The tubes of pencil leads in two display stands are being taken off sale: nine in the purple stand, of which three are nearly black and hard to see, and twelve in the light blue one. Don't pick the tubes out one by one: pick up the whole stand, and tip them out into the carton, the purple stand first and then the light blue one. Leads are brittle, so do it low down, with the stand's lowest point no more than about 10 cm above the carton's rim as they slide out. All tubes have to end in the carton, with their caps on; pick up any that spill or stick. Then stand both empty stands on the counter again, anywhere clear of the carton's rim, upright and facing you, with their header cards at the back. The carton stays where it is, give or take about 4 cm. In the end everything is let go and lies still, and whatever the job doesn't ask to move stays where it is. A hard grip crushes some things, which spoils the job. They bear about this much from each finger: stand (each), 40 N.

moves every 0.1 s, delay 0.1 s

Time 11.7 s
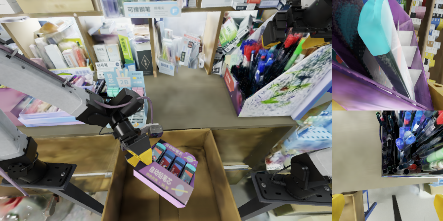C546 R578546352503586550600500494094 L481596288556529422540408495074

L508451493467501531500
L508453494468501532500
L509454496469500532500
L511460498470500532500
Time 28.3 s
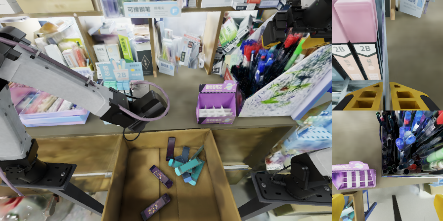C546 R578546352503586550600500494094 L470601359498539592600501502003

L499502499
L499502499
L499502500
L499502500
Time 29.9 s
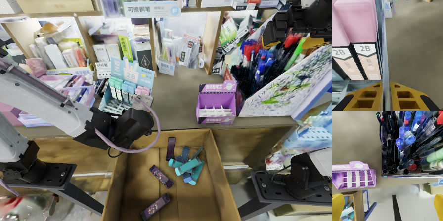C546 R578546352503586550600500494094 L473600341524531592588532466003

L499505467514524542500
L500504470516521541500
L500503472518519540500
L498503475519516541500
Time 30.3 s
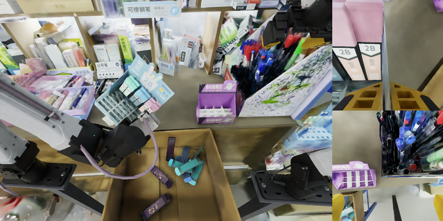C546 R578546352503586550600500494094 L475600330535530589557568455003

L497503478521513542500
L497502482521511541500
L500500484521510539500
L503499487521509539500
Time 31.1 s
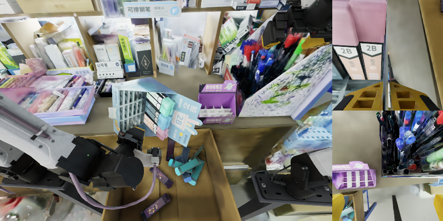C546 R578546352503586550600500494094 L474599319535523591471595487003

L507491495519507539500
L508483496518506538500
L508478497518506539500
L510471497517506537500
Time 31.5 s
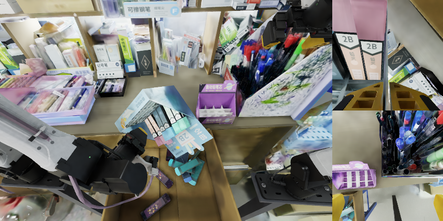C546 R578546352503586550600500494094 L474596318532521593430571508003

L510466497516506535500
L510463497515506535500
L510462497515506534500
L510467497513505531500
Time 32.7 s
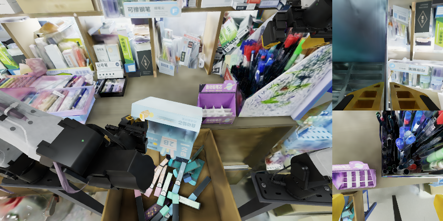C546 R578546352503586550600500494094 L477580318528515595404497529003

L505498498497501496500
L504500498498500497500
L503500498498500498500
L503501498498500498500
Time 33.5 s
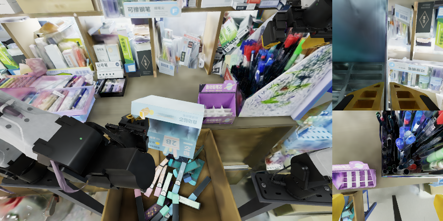C546 R578546352503586550600500494094 L478578317529516595404502529003

L501504500
L501504500
L501503500
hold
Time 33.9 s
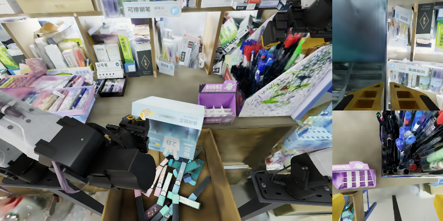C546 R578546352503586550600500494094 L478579317529516594404501529003

hold
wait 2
L499503500498500495500
L499506500497499490500
L497516501492497477500
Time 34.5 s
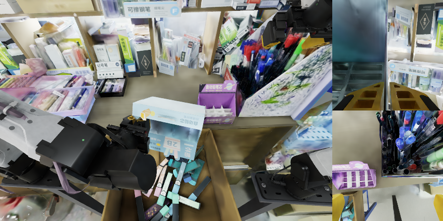C546 R578546352503586550600500494094 L479579317529516594404507529003

L494526502488496468500
L490541503483494457500
L488550504479493451500
L488550505476491446500
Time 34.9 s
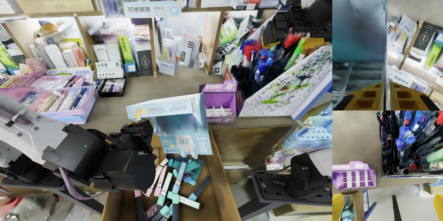C546 R578546352503586550600500494094 L480586317532516593417551520003

L487546506474490444500
L488535509472489441500
L487527511471488440500
L487520517470486441500
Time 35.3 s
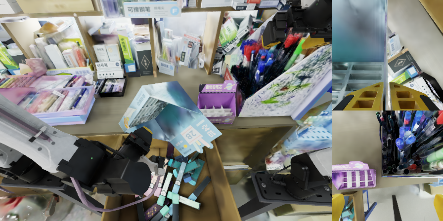C546 R578546352503586550600500494094 L479595317536520591461592495003

L487517523469485441500
L487513529468483440500
L487509533468482441500
L487506538470479441500
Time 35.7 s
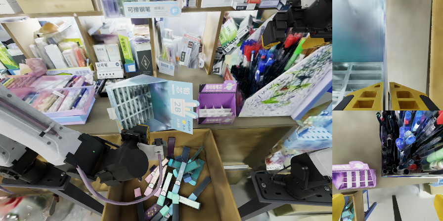C546 R578546352503586550600500494094 L477599325535526590523591466003

L487504542472477441500
L486506548476473444500
L486507553479469447500
L489508557483465451500
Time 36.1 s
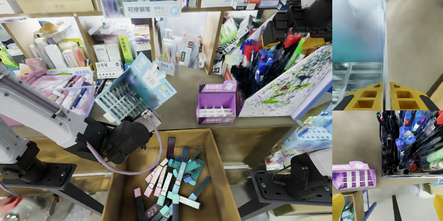C546 R578546352503586550600500494094 L473600340524530592576553463003

L493508560485462454500
L494513556489467461500
L494515553492471465500
L494520539495481476500
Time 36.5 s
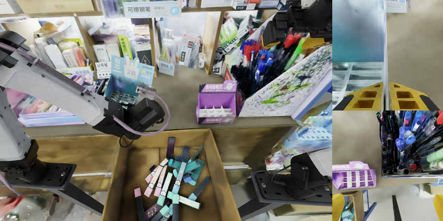C546 R578546352503586550600500494094 L472603358502536593599515492003

L494524529496489486500
L495522516498495493500
L496519510498498498500
L495513506
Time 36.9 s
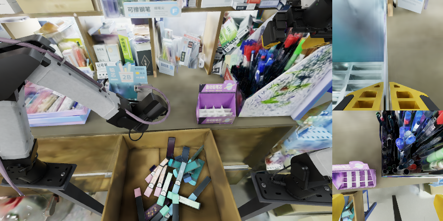C546 R578546352503586550600500494094 L472610364499538592600502500003

L494510505
L493507505
L493506505
L493505505
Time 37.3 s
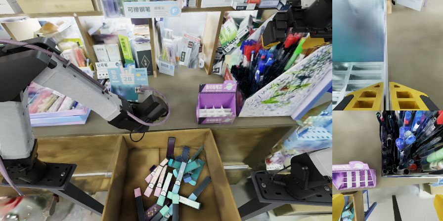C546 R578546352503586550600500494094 L472611364499539592600501500003

L493505505
L493505504
L495504502
L496504500
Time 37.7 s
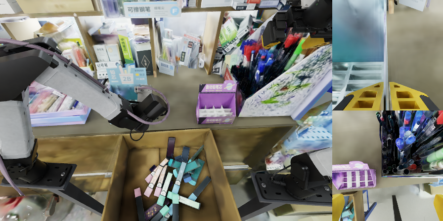C546 R578546352503586550600500494094 L471611366498539592600501501003

L497504499
L497504499
L497503499
L497503499
L497502499
L498501499
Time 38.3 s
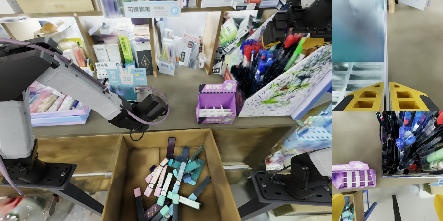C546 R578546352503586550600501494094 L471612366498539592600502501003

L498501499
L498501499
L498501499
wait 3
L499500499500500500540
L499500499500500500540
L502496498501500499540
L503494496501499498540
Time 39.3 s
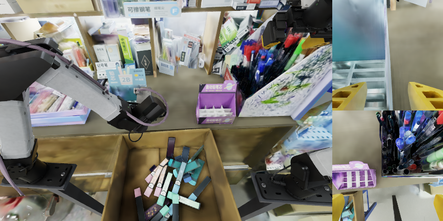C546 R578546352503586550600500494094 L470613365498539592600504501052

L503487488501499498540
L504479481501499496522
L509461469503500492507
L514444462504500488500
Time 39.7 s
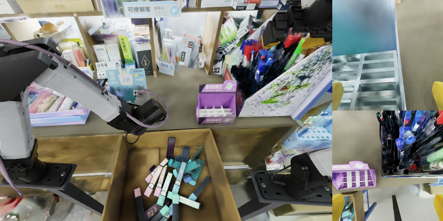C546 R578546352503586550600500494094 L466613360493542590599515500093

L516434463505499486500
L519430468506497482500
L520440478506497480500
L519451485505497480500
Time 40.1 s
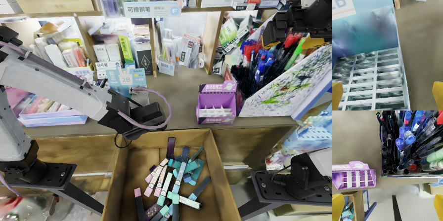C546 R578546352503586550600500494094 L467598349494541591599517499093

L515466492504497484500
L514474495503498486500
L514478497503499487500
L513479497503500488500
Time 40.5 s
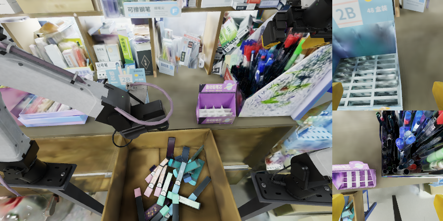C546 R578546352503586550600500494094 L467595347493541591599512502093

L513479497503500489500
L513480497503500490500
L511482498503500491500
L507488499502500494500
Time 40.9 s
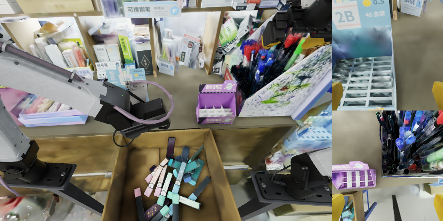C546 R578546352503586550600500494094 L470592347496539592600505502093

L503494499501500497500
L502498500
hold
hold
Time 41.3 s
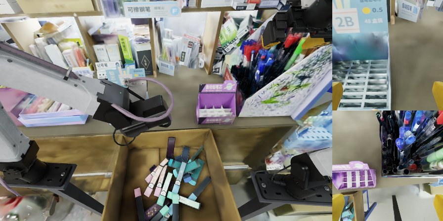C546 R578546352503586550600500494094 L470590347497538592600502502093

hold
hold
hold
hold
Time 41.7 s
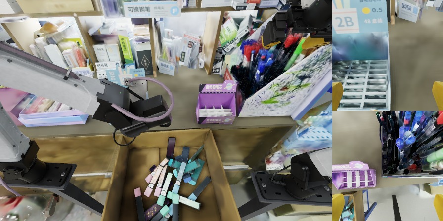C546 R578546352503586550600500494094 L470590347497538592600502502093

hold
hold
hold
hold
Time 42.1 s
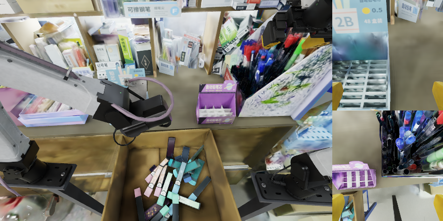C546 R578546352503586550600500494094 L471590347497538592600502502093

hold
hold
hold
hold
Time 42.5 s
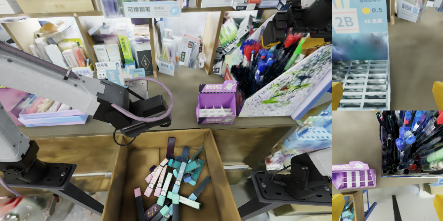C546 R578546352503586550600500494094 L471590347497538592600502502093

done
